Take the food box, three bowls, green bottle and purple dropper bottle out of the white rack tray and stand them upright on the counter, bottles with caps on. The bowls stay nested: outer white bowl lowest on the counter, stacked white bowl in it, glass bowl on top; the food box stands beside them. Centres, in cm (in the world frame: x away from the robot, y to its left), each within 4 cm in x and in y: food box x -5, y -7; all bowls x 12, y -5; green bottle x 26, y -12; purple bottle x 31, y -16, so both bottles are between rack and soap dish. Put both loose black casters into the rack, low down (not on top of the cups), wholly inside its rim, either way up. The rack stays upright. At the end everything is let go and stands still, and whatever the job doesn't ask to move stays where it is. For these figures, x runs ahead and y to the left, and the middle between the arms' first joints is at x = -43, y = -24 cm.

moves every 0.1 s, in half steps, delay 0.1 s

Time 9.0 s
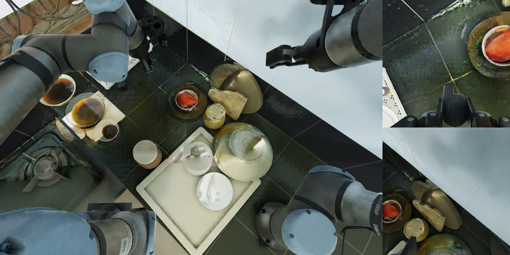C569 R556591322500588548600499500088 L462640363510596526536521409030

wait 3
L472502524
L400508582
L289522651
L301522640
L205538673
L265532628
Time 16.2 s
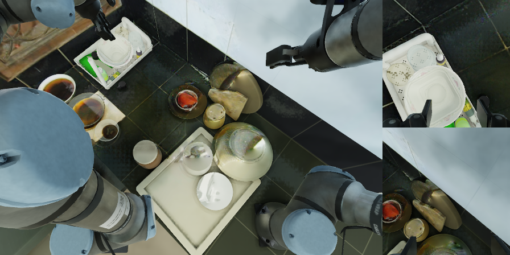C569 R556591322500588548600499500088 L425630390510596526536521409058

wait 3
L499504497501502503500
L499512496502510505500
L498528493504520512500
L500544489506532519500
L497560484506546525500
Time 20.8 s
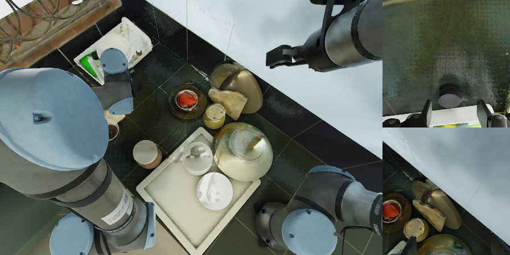C569 R556591322500588548600499500088 L419682370471589535422500437058

L485542520
L488534517
L489526513
L492520510
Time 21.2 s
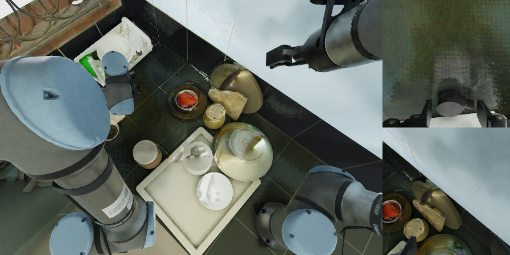C569 R556591322500588548600499500088 L417688372471589535423500437058

L494512506500500500460
L496508505500500500460
L496504505500500500460
L497502503
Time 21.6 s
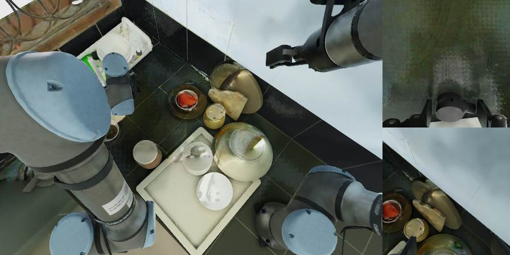C569 R556591322500588548600499500088 L416690373471589535423500437058

L499502504501500498460
L499500502501500498460
L508474490501500498460
L515448480
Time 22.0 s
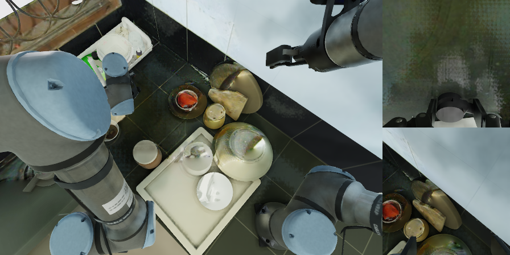C569 R556591322500588548600499500088 L416690373471589535422500437048

L501418456499514502490
L483398435498528506490
L465386418497542508490
L449382408497550509490
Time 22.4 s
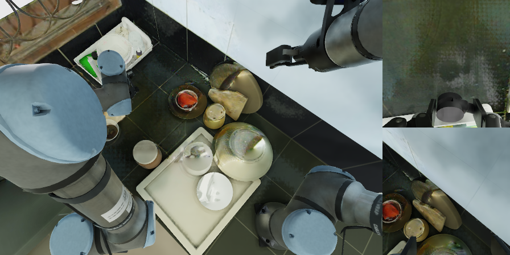C569 R556591322500588548600499500088 L416682369472589536419499441048

L443380402497554509490
L439380401499556510490
L440380399499556510490
L440380399499556510490
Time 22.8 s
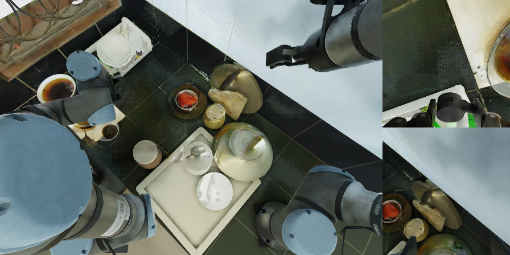C569 R556591322500588548600499500088 L410667357477588541409495460048

L440380399499558510490
L441380397499558510490
L446392407499552508490
L453402416499546508490
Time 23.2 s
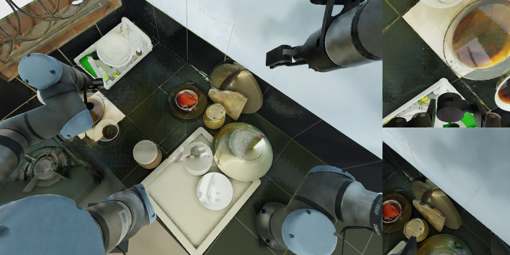C569 R556591322500588548600499500088 L402653345484588545402491483048

L464424434500536506490
L471440450501528504490
L482460466501518503490
L488474481501510503490
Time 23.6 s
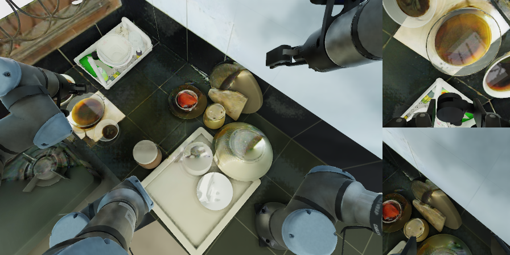C569 R556591322500588548600499500088 L397644337489588546401488498048

L493484489
L497490497
L498494499
L500496500
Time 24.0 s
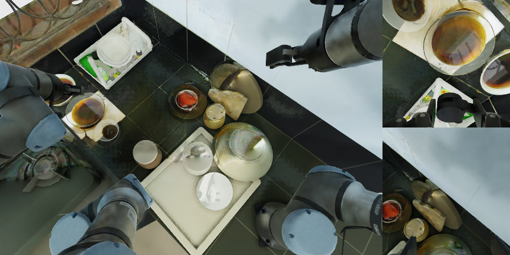C569 R556591322500588548600499500088 L396641335490588547401487503048

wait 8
L495498509498504499490
L488500530497514501490
L476504564494528504490
L464514604493544508490
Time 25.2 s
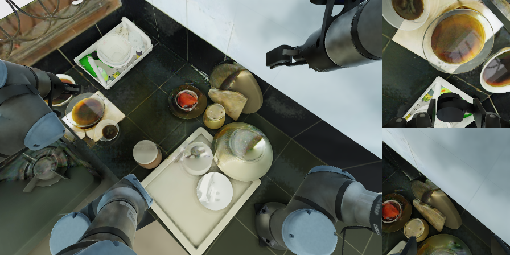C569 R556591322500588548600499500088 L396640336491588547401487505048

L451530646492560510490
L441552681494574513490
L437578707495584515490
L438608720495590515490
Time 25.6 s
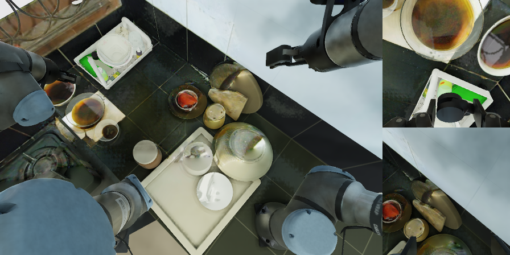C569 R556591322500588548600499500088 L390643352498589546405484527048

L455594673498570512490
L460614668499570510490
L468628658500568511490
L474640654501568509490
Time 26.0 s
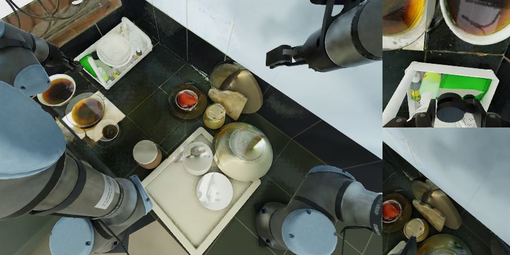C569 R556591322500588548600499500088 L384654375507590543420479556048

L480636637501562509490
L487614605502548507490
L493580569502532505490
L496550541501518503490
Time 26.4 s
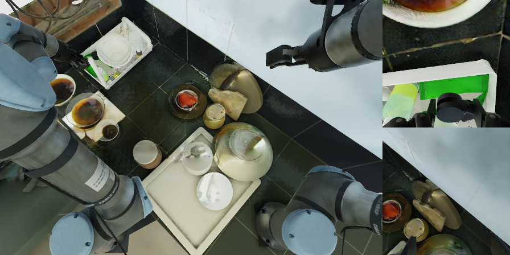C569 R556591322500588548600499500088 L381669391515590541437477574048

L499528521502510501490
L500514511
L502508505
L501506503
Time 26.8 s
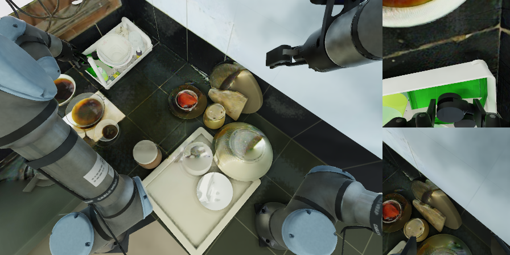C569 R556591322500588548600499500088 L380674395517590541442476578048

L502504501
L500504500
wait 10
L501506503
L502510505
L504512506
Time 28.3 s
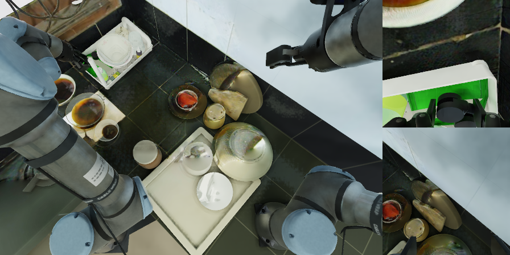C569 R556591322500588548600499500088 L380674395517590541442475578048

L504514508
L504510506
L502508505
L501504504500500500514
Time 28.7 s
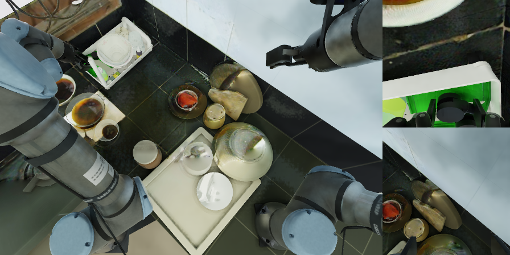C569 R556591322500588548600499500088 L381676396517590541442476578048

L501502504500500500511
L501500503500500500511
L501498503500500500511
L494466487500500500510
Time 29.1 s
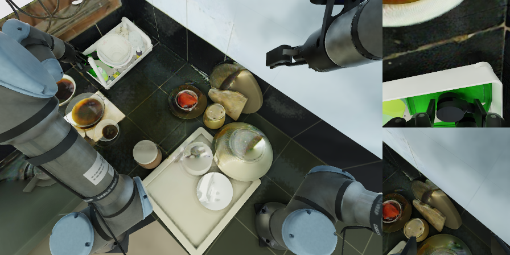C569 R556591322500588548600499500088 L381677396517590541442476578049

L488434473
L470402447492500504500
L454382427487502506500
L440372409480502510500
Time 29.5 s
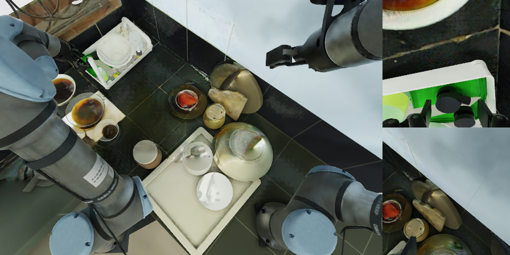C569 R556591322500588548600499500088 L379671393517590540442477578059

L431364400477502511500
L445394420482502509500
L444392417482502511500
L441390414480502510500
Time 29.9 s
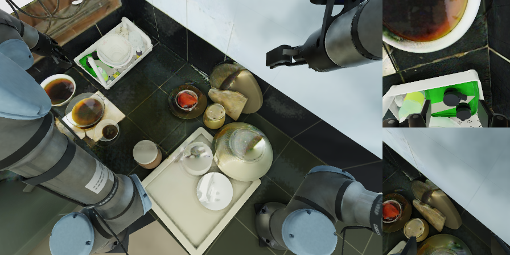C569 R556591322500588548600499500088 L373658383514593533444481580059

L435380406477504511500
L429370399475504512500
L445398420482502511500
L444394417482502511500
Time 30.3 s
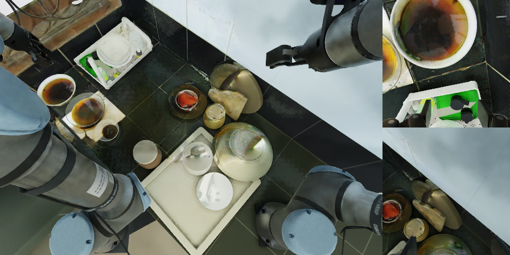C569 R556591322500588548600499500088 L365644372510597523446486583059

L441390414480502510500
L442392416480502510500
L443396419480502508500
L453414433485502507500
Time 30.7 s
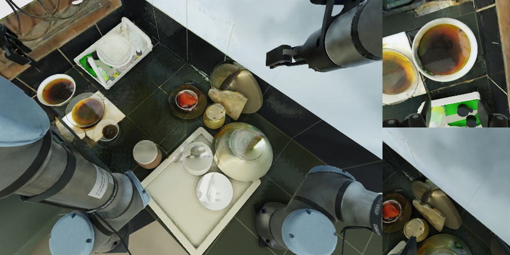C569 R556591322500588548600499500088 L358632362507599515447491584059

L463430447487502506500
L476452464492502504500
L486468478
L492482487
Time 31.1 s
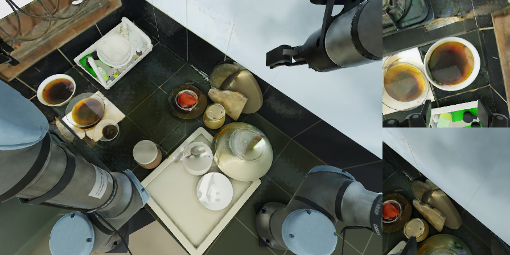C569 R556591322500588548600499500088 L353624355505599509448495585059

L496488494
L497492497
L499492497
L500494500
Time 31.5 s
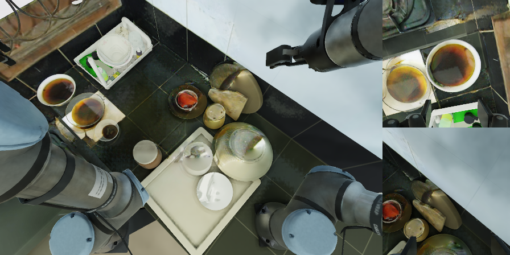C569 R556591322500588548600499500088 L352622354504600508448495585059

L500494500
L500494500
L500494500
L500494500
L500496500
L500496500
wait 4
R494498504
R474494514499502504500
R444488533497506509500
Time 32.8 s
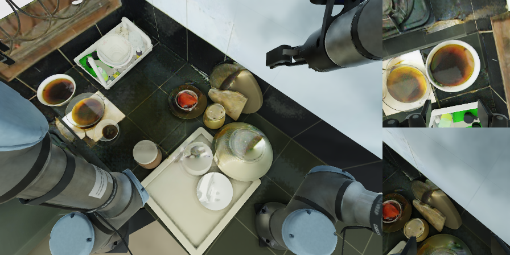C569 R556591322501588548600499500088 L352621354504600508448495585059

R404482556495512515500
R364480580493516521500
R324484604491520526500
R287494625489524530500
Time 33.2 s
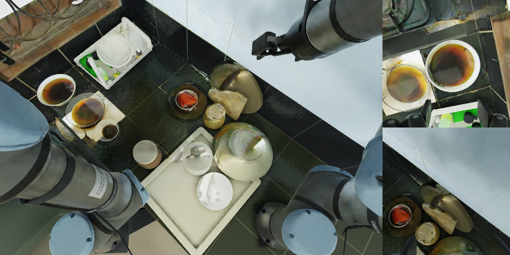C569 R546589328498589546600505496088 L352621354504600508448495585059

R327498603491520525500
R303514616491522526500
R277532630488524530500
R317530606490520524500
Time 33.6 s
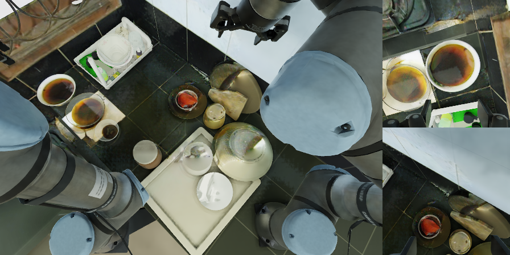C569 R523589341492590543598515486088 L352621354504600508448495585059

R288552623486522527500
R265578634485524531500
R308568609487520525500
R283596619486524529500
